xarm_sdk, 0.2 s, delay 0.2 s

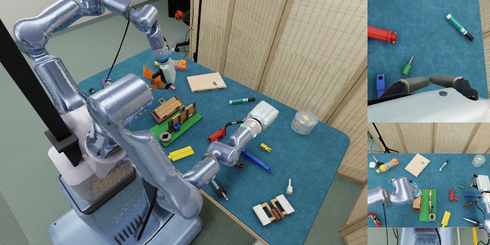R 507 -319 164, 41 40 -82, 90 -6 42, 0, tips -6 84 129, -3 111 135, -12 86 85, -30 85 81, -49 91 78. L 343 107 192, -52 52 -67, 54 -40 -74, 21, tips -8 72 134, -6 118 140, 5 86 86, 23 87 81, 41 93 79. Camera -130 -521 780, 49 47 -73, 68 -73 0
right.set_servo_cartesian([507.2, -319.1, 164.1, 152.8, -22.5, 97.6])
right.set_gripper_position(0)
right.move_thumb(-5.7, 84.2, 128.6)
right.move_index(-3.5, 110.8, 135.4)
right.move_middle(-12.1, 86.0, 85.2)
right.move_ring(-30.1, 85.5, 80.6)
right.move_little(-49.2, 91.0, 77.9)
left.set_servo_cartesian([343.0, 106.6, 191.5, -132.4, -4.2, 49.0])
left.set_gripper_position(176)
left.move_thumb(-7.8, 72.2, 133.6)
left.move_index(-6.0, 118.2, 140.5)
left.move_middle(4.7, 86.0, 85.6)
left.move_ring(22.6, 87.0, 81.0)
left.move_little(41.2, 93.4, 78.5)

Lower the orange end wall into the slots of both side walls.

right.set_servo_cartesian([507.4, -319.0, 164.3, 152.8, -22.6, 97.6])
right.move_thumb(-5.7, 83.7, 128.9)
right.move_index(-3.4, 110.6, 135.3)
right.move_middle(-12.1, 85.9, 85.2)
left.set_servo_cartesian([353.4, 110.0, 187.1, -136.0, -5.8, 40.8])
left.set_gripper_position(0)
left.move_thumb(-7.8, 72.0, 133.6)
